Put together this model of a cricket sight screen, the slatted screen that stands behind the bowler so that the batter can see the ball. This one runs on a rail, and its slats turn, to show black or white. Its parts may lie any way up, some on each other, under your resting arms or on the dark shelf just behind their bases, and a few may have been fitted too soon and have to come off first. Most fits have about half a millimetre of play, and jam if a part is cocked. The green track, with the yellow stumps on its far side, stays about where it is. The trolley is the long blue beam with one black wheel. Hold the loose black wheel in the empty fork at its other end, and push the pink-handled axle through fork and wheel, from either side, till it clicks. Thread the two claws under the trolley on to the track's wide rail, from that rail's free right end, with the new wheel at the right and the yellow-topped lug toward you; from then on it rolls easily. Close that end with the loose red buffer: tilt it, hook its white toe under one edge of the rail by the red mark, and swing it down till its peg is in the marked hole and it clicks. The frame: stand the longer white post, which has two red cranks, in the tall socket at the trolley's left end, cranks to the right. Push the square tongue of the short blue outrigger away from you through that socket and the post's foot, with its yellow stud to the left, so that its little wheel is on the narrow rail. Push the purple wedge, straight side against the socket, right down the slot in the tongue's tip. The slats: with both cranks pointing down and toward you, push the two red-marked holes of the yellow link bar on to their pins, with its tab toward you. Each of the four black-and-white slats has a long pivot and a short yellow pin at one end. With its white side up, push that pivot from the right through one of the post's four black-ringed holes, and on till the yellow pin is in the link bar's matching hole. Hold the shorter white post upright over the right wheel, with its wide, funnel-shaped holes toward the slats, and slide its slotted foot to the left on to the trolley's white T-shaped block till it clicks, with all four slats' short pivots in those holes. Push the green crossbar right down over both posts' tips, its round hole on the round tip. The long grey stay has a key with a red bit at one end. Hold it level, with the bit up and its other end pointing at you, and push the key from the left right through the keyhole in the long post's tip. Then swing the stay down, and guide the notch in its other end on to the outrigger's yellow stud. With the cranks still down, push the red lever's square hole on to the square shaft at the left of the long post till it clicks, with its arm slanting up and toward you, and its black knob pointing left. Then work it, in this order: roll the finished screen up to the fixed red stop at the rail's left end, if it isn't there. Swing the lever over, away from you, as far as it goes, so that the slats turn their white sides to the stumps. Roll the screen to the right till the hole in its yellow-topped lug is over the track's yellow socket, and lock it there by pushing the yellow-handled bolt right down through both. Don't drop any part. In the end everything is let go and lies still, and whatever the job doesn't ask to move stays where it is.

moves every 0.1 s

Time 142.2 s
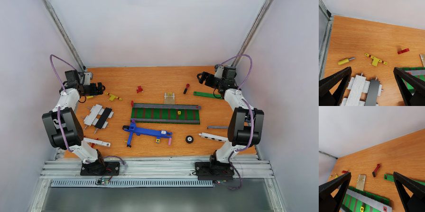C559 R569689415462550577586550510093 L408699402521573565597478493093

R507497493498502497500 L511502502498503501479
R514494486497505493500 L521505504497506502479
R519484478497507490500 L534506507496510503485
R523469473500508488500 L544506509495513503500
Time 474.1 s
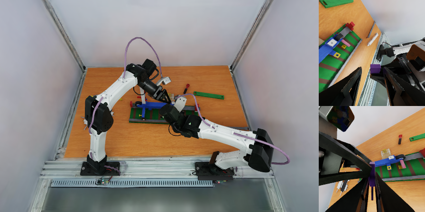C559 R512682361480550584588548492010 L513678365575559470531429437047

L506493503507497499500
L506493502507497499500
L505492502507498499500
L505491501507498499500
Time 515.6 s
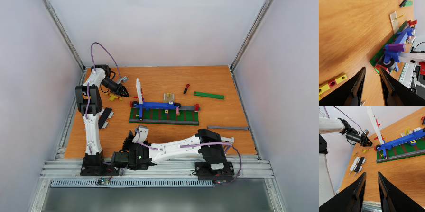C559 R469689328477542588589546502024 L449721404566574488562438452031

R505500500503501497500 L494478519492479507500
R503501499502500497500 L494479519493478507500
L494478519493478507500
L494478519494478506500
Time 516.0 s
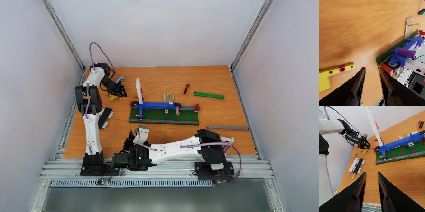C559 R470689328478540589590545502024 L444722405557581489576442471031

L494478520495477506500
L493478519496477506500
L493478519496476506500
L493477520498476507500
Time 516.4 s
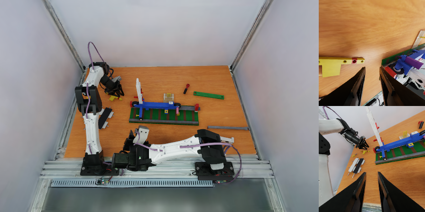C559 R470689328478540589590544502024 L439724406548587489587452494031

L493478520498475507500
L493478519499475507500
L493478520500475506500
L492478520501474506500
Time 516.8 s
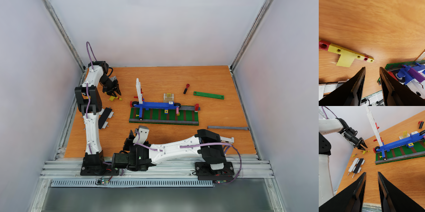C559 R470689328478540589590544502024 L433725408535593490592467521031

L491478521501474506500
L492478521503475506500
L495477521504477505500
L498477519505480503500
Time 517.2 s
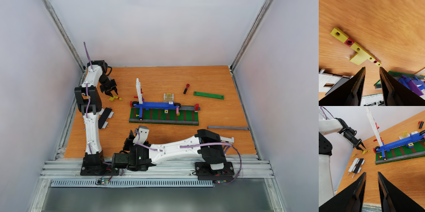C559 R470689328478540589590544502024 L427726409525596491589481542031

L503476519507486500500
L504475519508488499500
L504476519508488499500
L503476519508487499500
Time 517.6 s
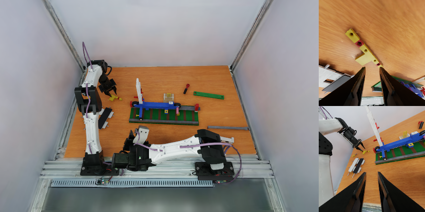C559 R470689328478540589590544502024 L425726410520598491584488553031

L502476520508487499500
L504476519509490498500
L507476518509493496500
L510476516510496495500
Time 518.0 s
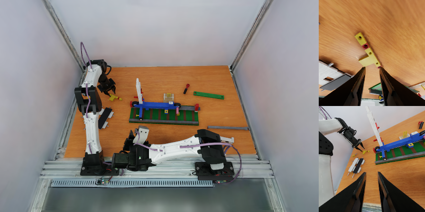C559 R470689328478540589590544502024 L423726410516598492579492560031

L512475516510498494500
L512475516510499494500
L513475516510500493500
L512476516510500494500
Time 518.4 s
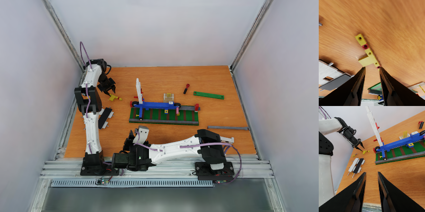C559 R470689328478540589590544502024 L423725412517598494579490561031

L511479513509500494500
L509484508506500496500
L507486506505500497500
L505488505504501499500
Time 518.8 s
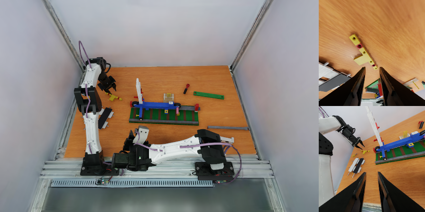C559 R470689328478540589590544502024 L425723414521598498578485561031

L502490504504501500500
L500494503
L499498501
L499503499
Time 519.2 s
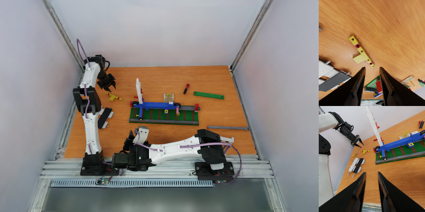C559 R470689328478540589590544502024 L425719415521598503577482560031

L499506497
L499507497
L499507497
L499506497
L499505497
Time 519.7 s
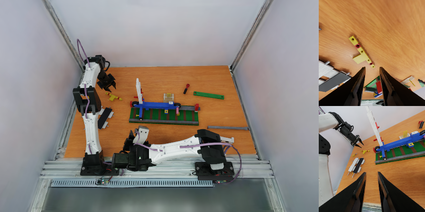C559 R470689328478540589590544502024 L425719415521598502577482561031

L499504498
L499504498
L499503499
L493504501498493503500
L487504502497485506500
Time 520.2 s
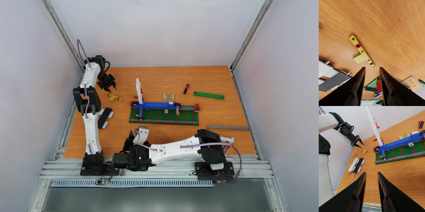C559 R470689328478540589590544502024 L424720415521598502577483562031

L482505504497478509500
L480505505497475511500
L479506507498473511500
L478506508500474511500
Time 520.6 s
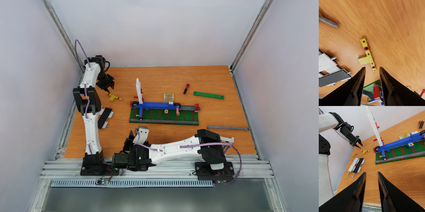C559 R470689328478540589590544502024 L420720415511599502564491576031

L482505509501479509500
L484507509501482507500
L485508506501484506500
L486509506501485506500
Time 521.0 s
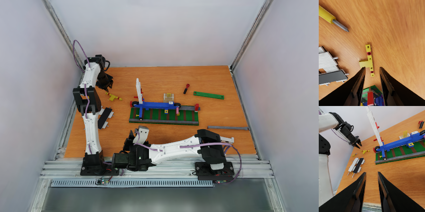C559 R470689328478540589590544502024 L417721417505600504553494585031

L487511504500488505500
L488511501499490504500
L489512499499491503500
L491511498498493503500
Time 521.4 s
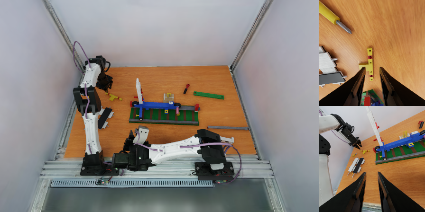C559 R470689328478540589590544502024 L416724417501600503546496589031

L492507499499494502500
L492501502501496502500
L493501503501497502500
L493501502501497502500
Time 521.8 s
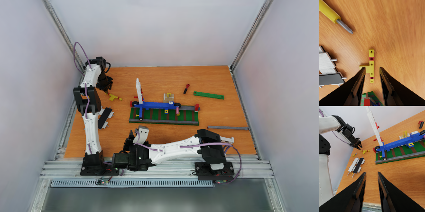C559 R470689328478540589590544502024 L415725417501600503545497589031

L493500501500497501500
L494500501
L496500500
L498500501
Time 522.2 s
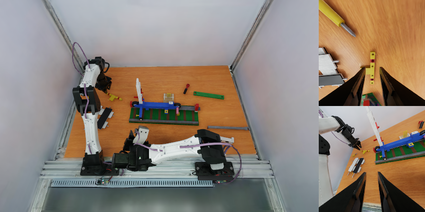C559 R470689328478540589590544502024 L413725417500600503542497590031

hold
hold
hold
L502503498
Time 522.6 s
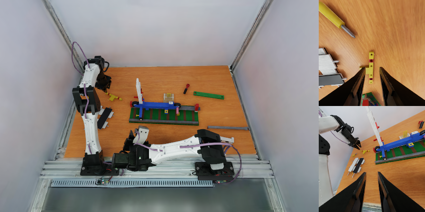C559 R470689328478540589590544502024 L413723417499600505542496591031

L502505497
L502505498
L502504498
L501502499
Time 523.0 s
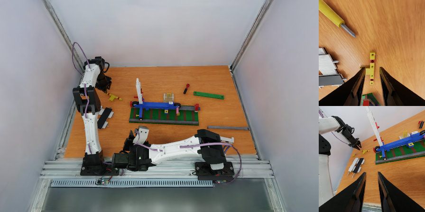C559 R470689328478540589590544502024 L413725417500600503542497591031

hold
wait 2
L501505502501502500507
L501511503501504500507
L501515503501504500506
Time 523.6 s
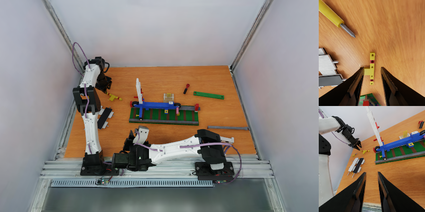C559 R470689328478540589590544502024 L413725417500600503542497591037

L501519502501504500500
L500515502501503500500
L500514503501503500500
L500510505502502500500
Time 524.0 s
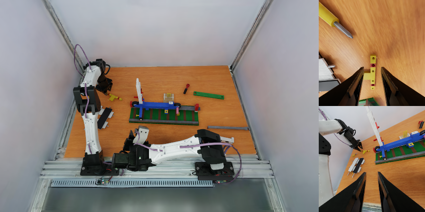C559 R470689328478540589590544502024 L413729417500600503544498590037

L500512504
L500514501
L500516498
L500517498499502500500
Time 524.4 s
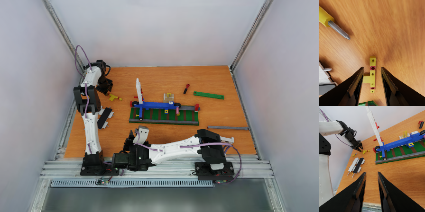C559 R470689328478540589590544502024 L413732417500600502544498590037

L500512499
L500506502
L500506502
L500506501
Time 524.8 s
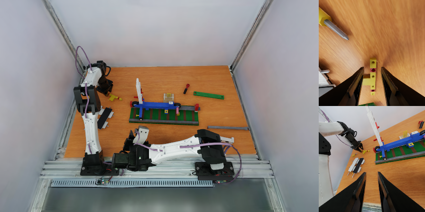C559 R470689328478540589590544502024 L413733417500600503544498590037

L500506500
L500505500
L500505499
L500503500
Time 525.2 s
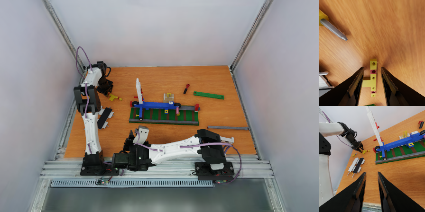C559 R470689328478540589590544502024 L413734417500600502545498589037

hold
hold
L500500500500500500468
L500500500500500500468
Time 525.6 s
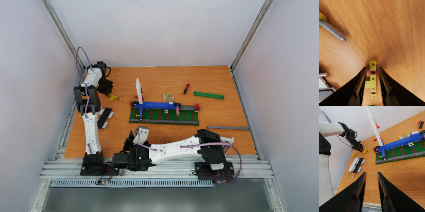C559 R470689328478540589590544502024 L413734417500600503546498589019

L500500500500500500480
L500500499500500500494
L500500499500500500494
L500500499500500500494
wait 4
R494502507500499502510 L502490495498500499490
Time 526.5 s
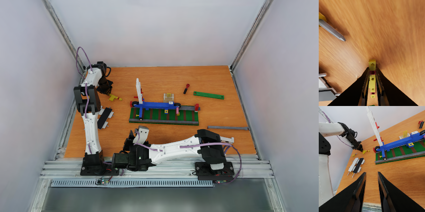C559 R470689328478540589590544502026 L413734417500600503546497589012

R487505513500498503510 L504481491496500497490
R485510525501499502507 L509470490496499493490
R484514534 L514459491498499488490
R488517538502500500500 L522457486499498482490
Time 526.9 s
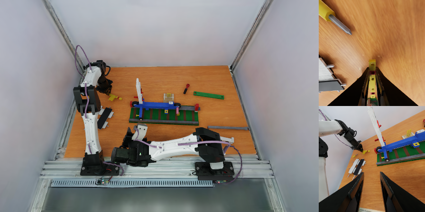C559 R468692334477539589589545503034 L415730415504600500546499589012

R490520536502499498500 L528460475497497476490
R492516529 L531460466496495473490
R493511523502499499500 L531456462497493471490
R494506515 L524460474500494477490
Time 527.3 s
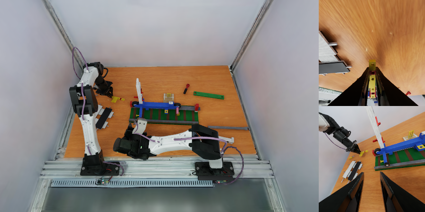C559 R467697343479538590590543503034 L422725404525597493542496591012

R494503509 L527462476501493477490
R496502505 L529466476501493476490
R497502503 L526472478500493479490
R498503503 L527469479501492478490
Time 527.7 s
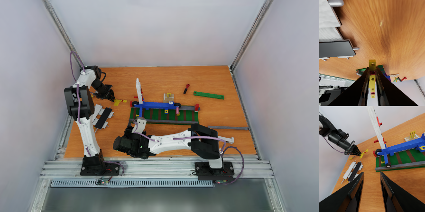C559 R467697344479537590590543504034 L428721395540591490538494592012

R498503503 L528467482502490477490
R498503503 L525470484502491479490
R499502502 L527468482502490478490
L528468482502489476490
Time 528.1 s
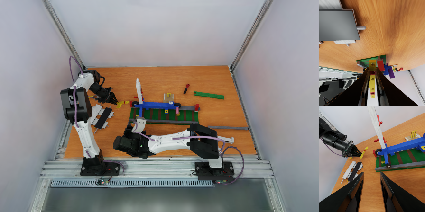C559 R466698345478538590590543504034 L435717387556582491530490595012

L525471483502489479490
L528470482501489477490
L530470483502488476490
L528472485502489478490
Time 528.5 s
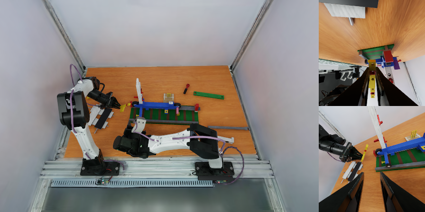C559 R466698345478538590590543504034 L443715377570571494521488597012

L529473482501489477490
L530472482501489477490
L528475483501490478490
L527477484500491480490
